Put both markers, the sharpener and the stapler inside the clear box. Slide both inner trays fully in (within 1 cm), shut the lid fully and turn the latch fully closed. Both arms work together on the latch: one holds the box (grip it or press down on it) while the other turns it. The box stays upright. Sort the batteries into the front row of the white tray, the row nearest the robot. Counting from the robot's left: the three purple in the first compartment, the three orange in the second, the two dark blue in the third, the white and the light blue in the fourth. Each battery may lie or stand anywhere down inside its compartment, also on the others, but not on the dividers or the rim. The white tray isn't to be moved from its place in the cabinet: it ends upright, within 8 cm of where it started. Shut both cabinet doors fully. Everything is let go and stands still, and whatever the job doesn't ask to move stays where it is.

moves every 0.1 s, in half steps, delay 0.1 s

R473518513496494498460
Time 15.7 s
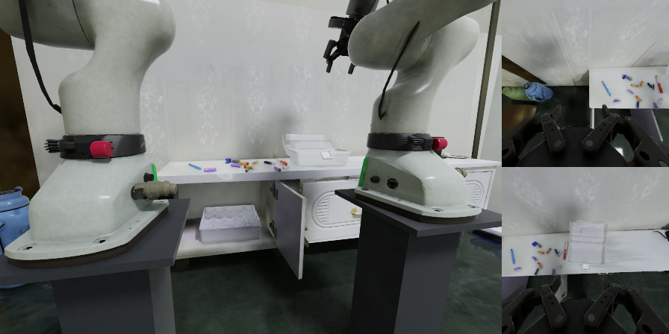C511 R585451458492589545598500517088e594400308 L406448424491588547598500520088e451403279

R449536525492486498460
R409562545487478495460
R379582559483470494465
R359594569481466493482
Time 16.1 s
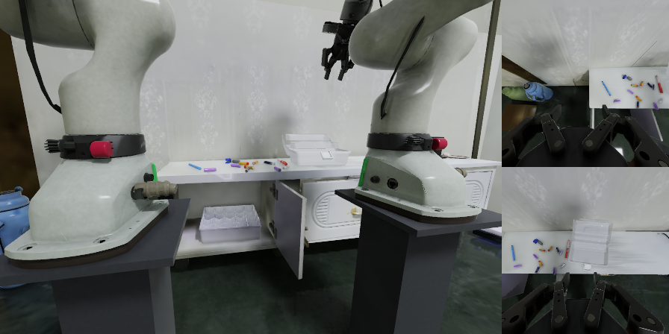C511 R577457461491591541597499525048e596395315 L406448424491588547598500520088e451403279

R354600573479466493489
R353598575479466493500
R355594576479468493500
R355594576481468493500
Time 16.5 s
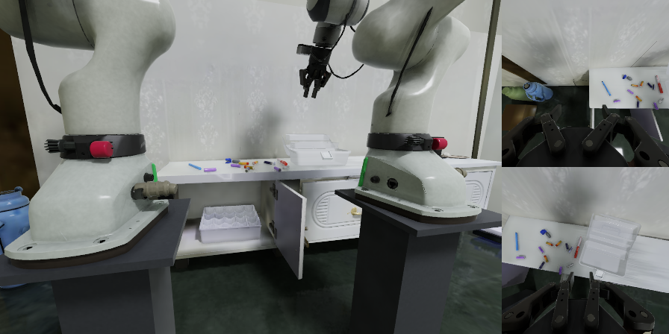C511 R556473469488594531591498542037e596381337 L406448424491588547598500520088e451403279

R355596576483468494500
R354600573485468494500
R352602572487468495500
R353602571488468496500
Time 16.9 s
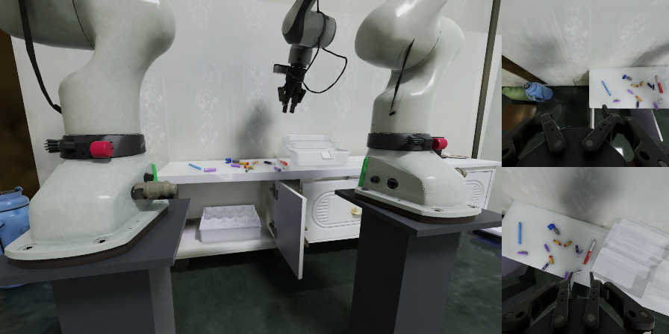C511 R536488477488597522583497556037e588374364 L406448424491588547598500520088e451403279

R351602570488470496500
R350602569490470497500
R348602568492470498500
R348604568494470499500
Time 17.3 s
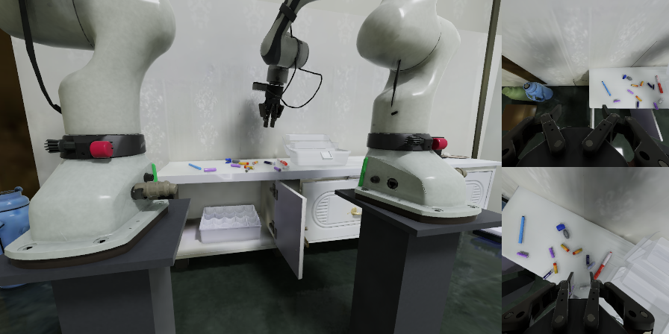C511 R516503485488598516573498568037e575377387 L406448424491588547598500520088e451403279

R351604567496470500500
R361602563496472498500
R371598562498474499500
R396586554501478498500
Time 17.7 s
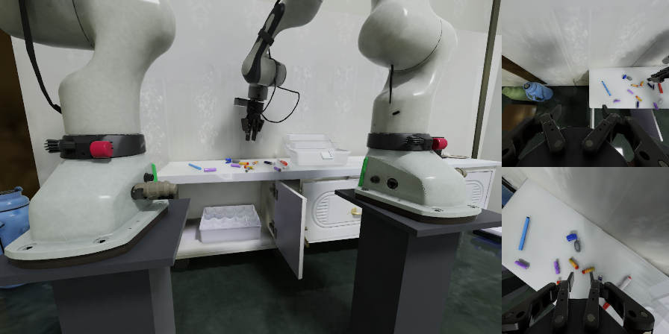C511 R496518491486598511563500577037e563386405 L406448424491588547598500520088e451403279

R414574548501480498500
R440560537501486498500
R458548530503490499500
R473528522503492499500
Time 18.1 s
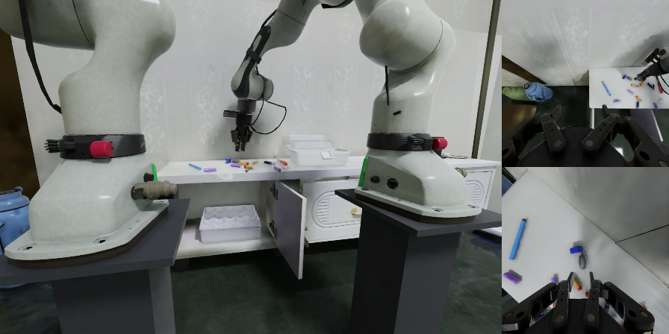C511 R486530495486599509558501581037e556395415 L406448424491588547598500520088e451403279

R483512516503494499500
R487500511
R490496511
R491496509
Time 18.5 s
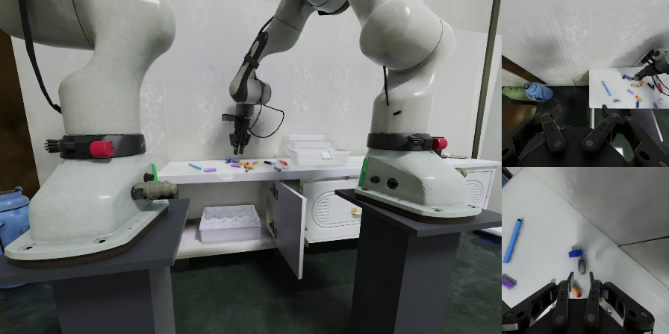C511 R485532496486599509557500582037e555397417 L406448424491588547598500520088e451403279

R492496507
R493498505
R494500503
R496502503
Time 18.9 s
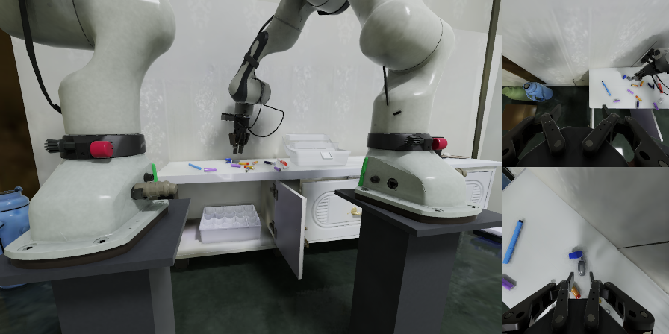C511 R484531497486599510556499583037e554397417 L406448424491588547598500520088e451403279

hold
hold
hold
hold
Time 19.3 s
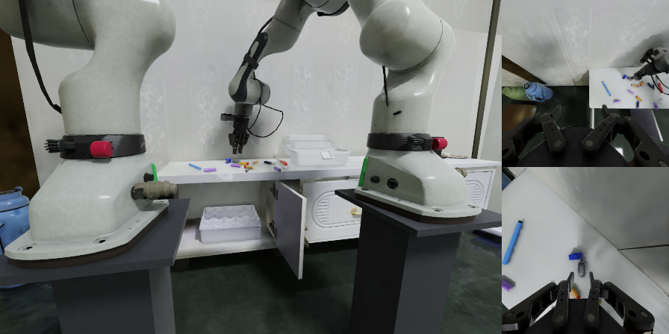C511 R484531498486599510556499583037e554398417 L406448424491588547598500520088e451403279

hold
hold
R498510499491492486500
R494522499482484473500
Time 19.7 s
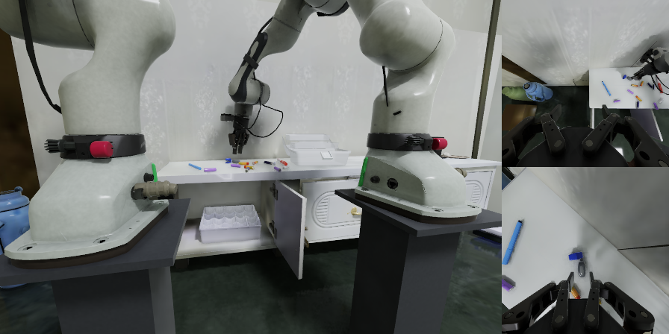C511 R484531497488599509555499584037e553399418 L406448424491588547598500520088e451403279

R487536503484486474500
R481548510490490481500
R486554513497494489500
R494552511499498493500
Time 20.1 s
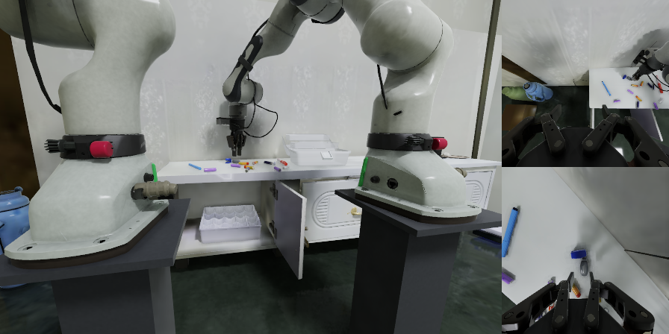C511 R483536496499600500549500587037e550404421 L406448424491588547598500520088e451403279

R500538509
R500526509
R498512508
R498504508
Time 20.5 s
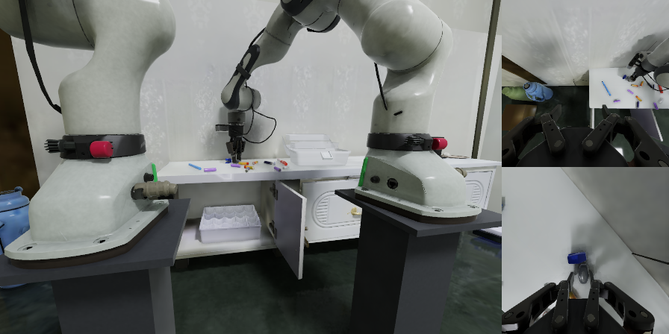C511 R483542497500600499548500588037e548408423 L406448424491588547598500520088e451403279

R499500506
R499500506
hold
hold
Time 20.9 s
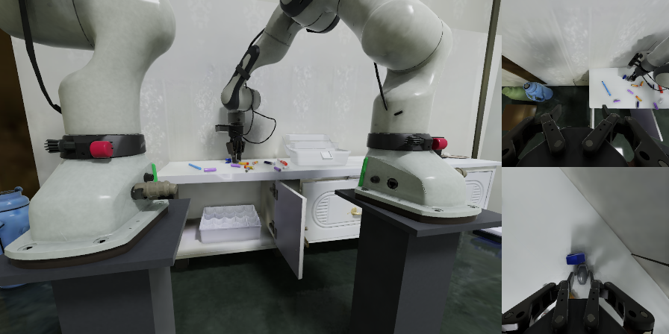C511 R483542497501600500548500588037e548408423 L406448424491588547598500520088e451403279

hold
hold
hold
hold
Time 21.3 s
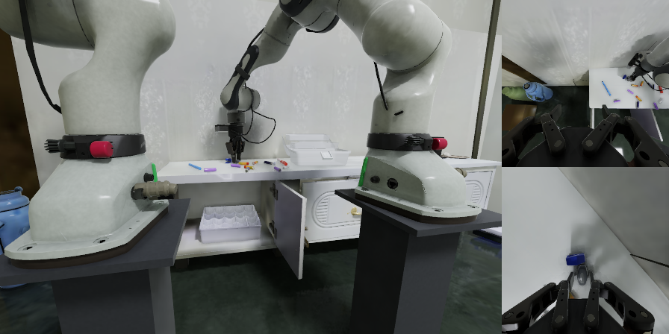C511 R483541497501600501549499587037e547408423 L406448424491588547598500520088e451403279

R500502500499500502463
R500500500499500502463
R500500500499500502464
R500500500499500502479
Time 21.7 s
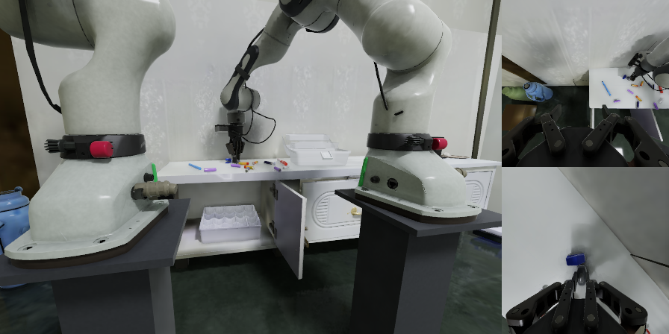C511 R482542497501600501549499587020e547408423 L406448424491588547598500520088e451403279

R509466496500502504481
R517432493500504504481
R558404478502512514481
R601378462503522524490
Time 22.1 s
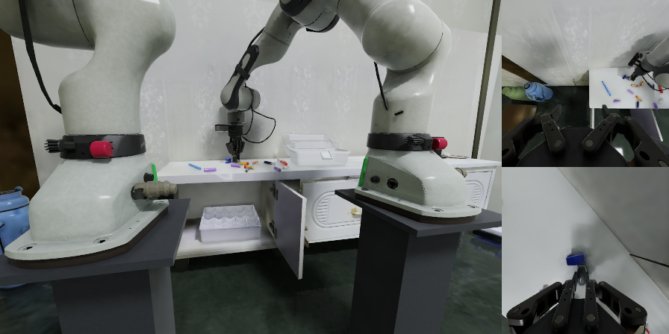C511 R483539498500600502549499587020e550404421 L406448424491588547598500520088e451403279

R649386442506532532490
R683406421507536535490
R699436402510538532490
R701458394515540528490
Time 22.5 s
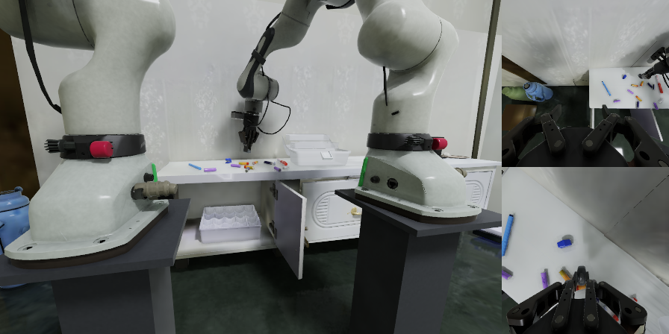C511 R503526497483598509565504576020e562391413 L406448424491588547598500520088e451403279

R695468398524544519490
R691468405528548512490
R672458411529544504490
R658448417528540499490
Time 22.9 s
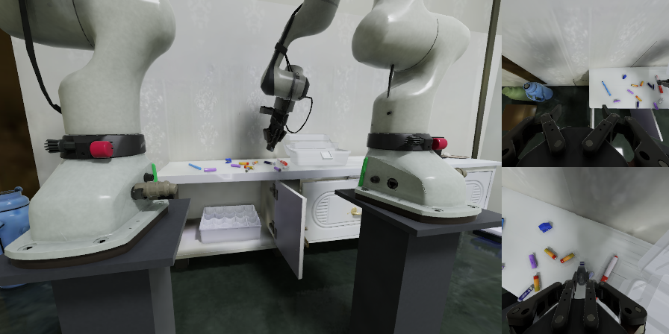C511 R530524488478594527582503556020e573381400 L406448424491588547598500520088e451403279

R648434423528538494490
R645424429527538491490
R656428443522540493490
R668438454516544495490
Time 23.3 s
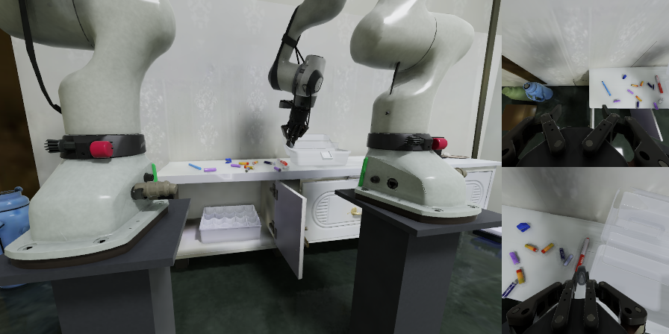C511 R551517481489590543593494536020e576377389 L406448424491588547598500520088e451403279

R663478481504538500490
R651516504494534503490
R627560529487528507490
R605592550482522509490
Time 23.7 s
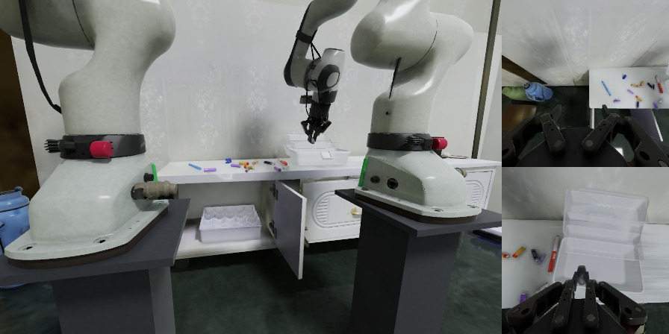C511 R575516481498590544599494516020e579376387 L406448424491588547598500520088e451403279

R573606560483516507490
R553616563483512507490
R531606550487506504490
R515590537491504504490
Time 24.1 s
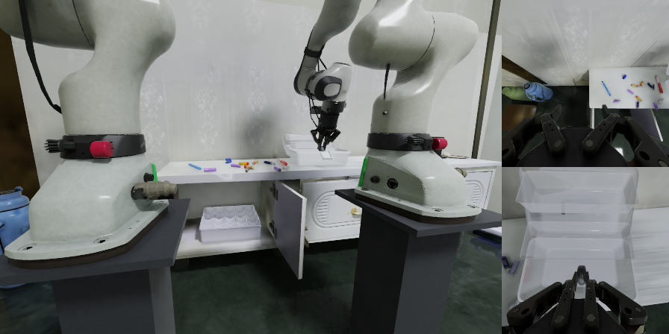C511 R586529490499593538600497509020e580381403 L406448424491588547598500520088e451403279

R505564525495502504490
R498544521
R495522513
R495508506
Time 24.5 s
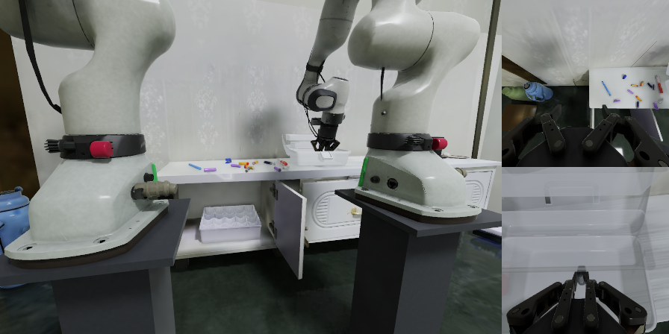C511 R587538493499594535600498508020e581387414 L406448424491588547598500520088e451403279

hold
R497498496
R498498495
R498498495
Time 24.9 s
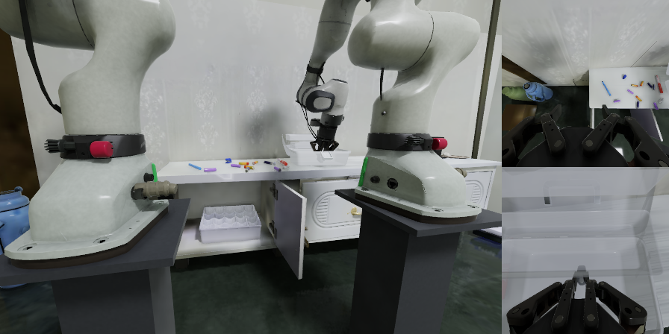C511 R586539494499593535600499508020e581388416 L406448424491588547598500520088e451403279

R497498496
R496498498
R496496500
R496496500
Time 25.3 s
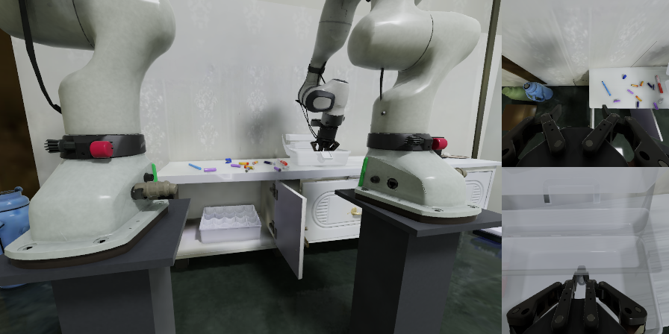C511 R587539493498593535600499508020e581388416 L406448424491588547598500520088e451403279

R496496498
hold
hold
hold
R501496498500500500514
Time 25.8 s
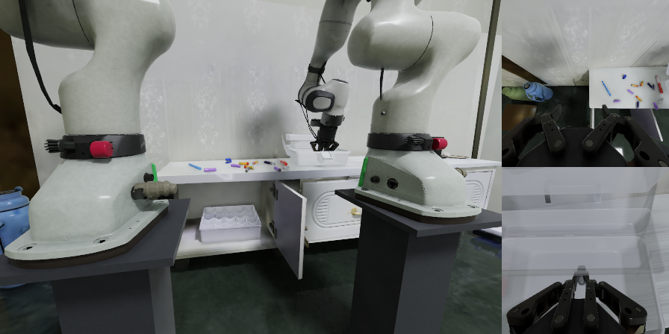C511 R586539493498593535600499508020e581388416 L406448424491588547598500520088e451403279

R501496498500500500511
R501496498500500500511
R501496498500500500506
R500478491
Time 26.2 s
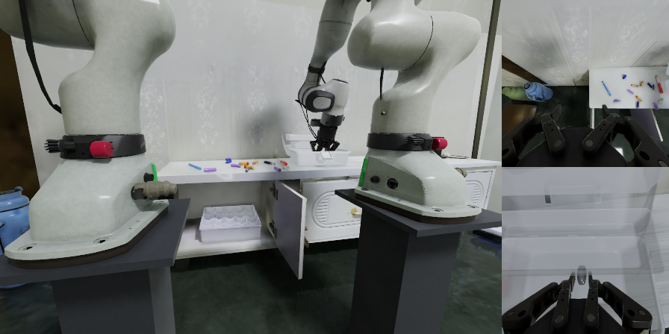C511 R586539493498593536600499508030e581388415 L406448424491588547598500520088e451403279

R501460485
R500444473
R496432460
R493428453
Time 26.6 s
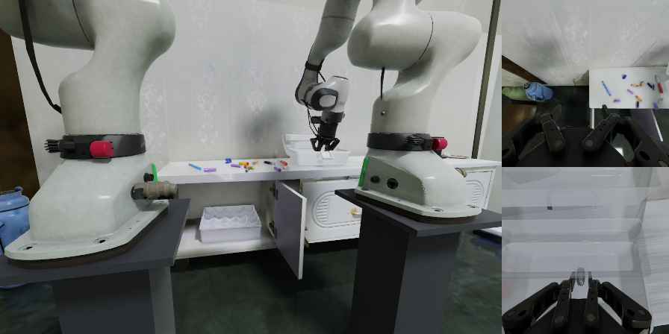C511 R587533494498593536600499508030e581385409 L406448424491588547598500520088e451403279

R487426451
R478432455
R472440458500502504500
R451446464500504509500
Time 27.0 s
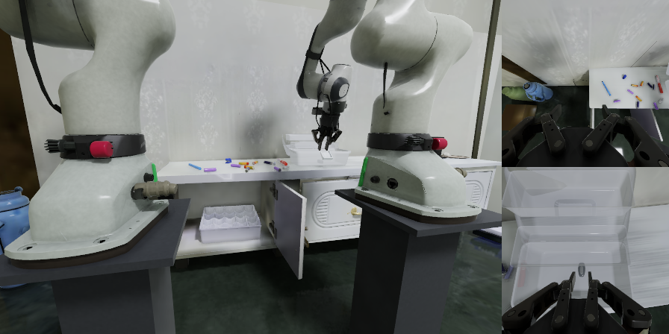C511 R586523490498593536600499508031e582378397 L406448424491588547598500520088e451403279

R434448471499506511500
R393456481499508515500
R361462487497512519500
R338474495494514520500
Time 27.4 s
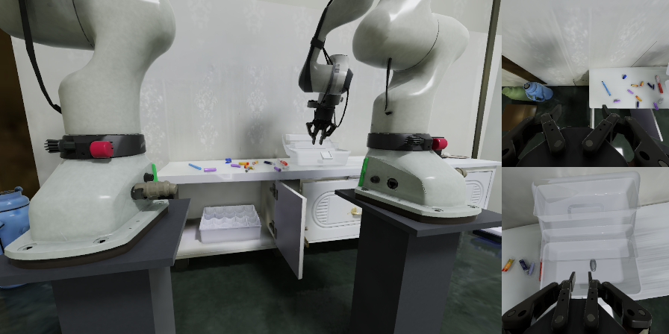C511 R573517487493593535600506504031e583376387 L406448424491588547598500520088e451403279

R326482502491514518500
R333486510487514511500
R341488519485514508500
R340492530479518501500
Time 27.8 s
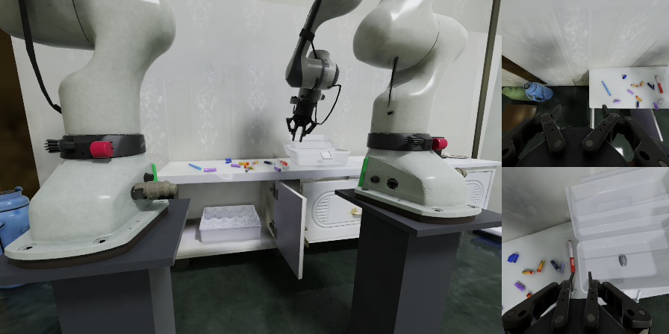C511 R548514485489595530599513496031e580375385 L406448424491588547598500520088e451403279

R332498537477518497500
R323516546479520493500
R314534550481522493500
R312556554487522491500
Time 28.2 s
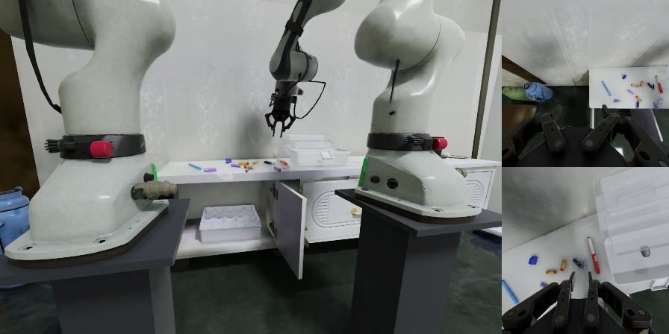C511 R525510487493597521598511485031e575377390 L406448424491588547598500520088e451403279

R314570555489522490500
R314576555492524489500
R314576555495524488500
R325572556497524487500
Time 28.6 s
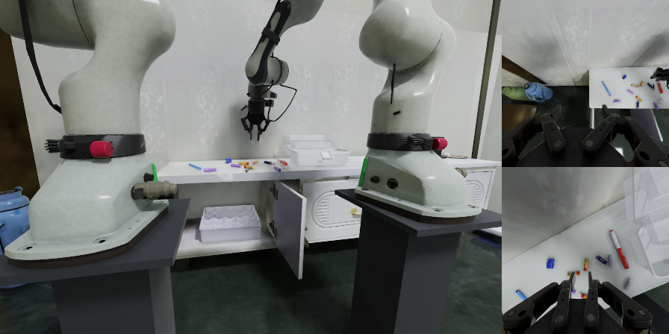C511 R499516490498599516596506473031e563385402 L406448424491588547598500520088e451403279

R336570555500522487500
R366570550502518488500
R388570546502516488500
R423572539503510490500
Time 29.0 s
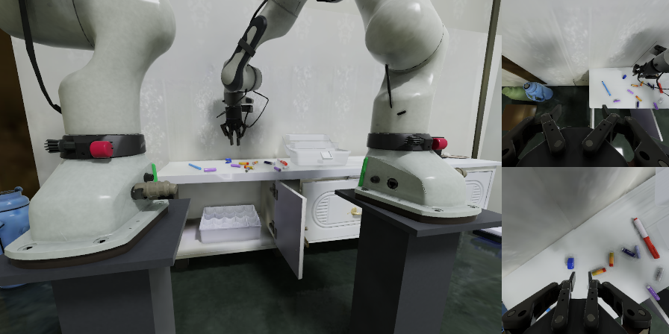C511 R478522494504599514593502463031e551395410 L406448424491588547598500520088e451403279

R447572533504506493500
R467558528505504494500
R480544521505502494500
R484530519505502494500
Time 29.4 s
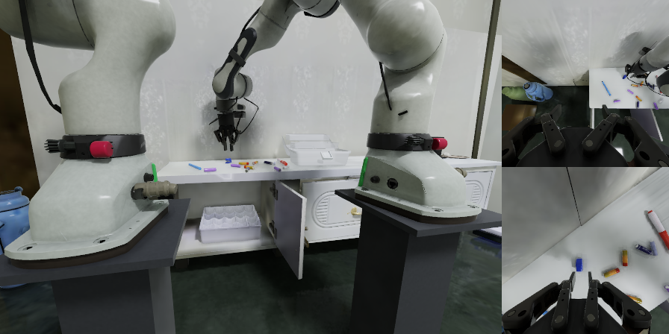C511 R474528496505599513592500461031e545401414 L406448424491588547598500520088e451403279

R484524514505500494500
R485522512505500494500
R486524511505500494500
R486524506
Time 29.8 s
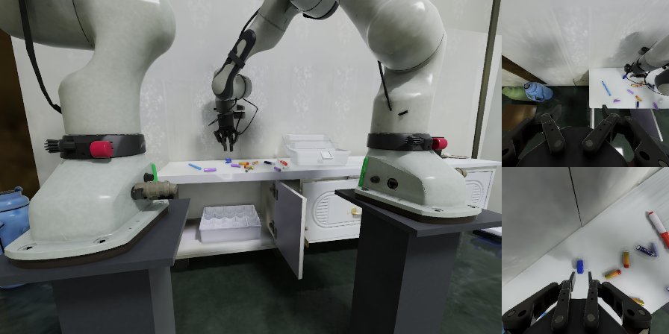C511 R473528497507599515592500460031e544403415 L406448424491588547598500520088e451403279

R488520505
R495512506
R500502504
R504496505
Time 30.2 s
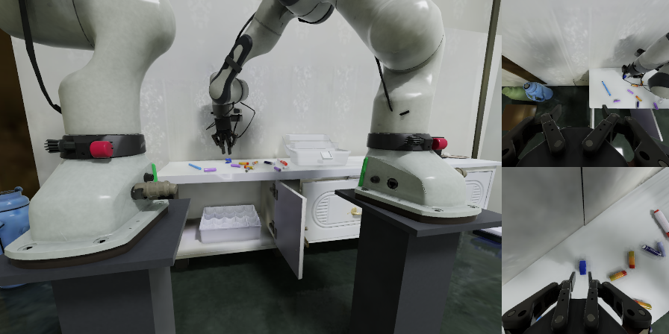C511 R471532498508598516592499461031e541405415 L406448424491588547598500520088e451403279

R504492500
R504494497
R503494495
R503496495
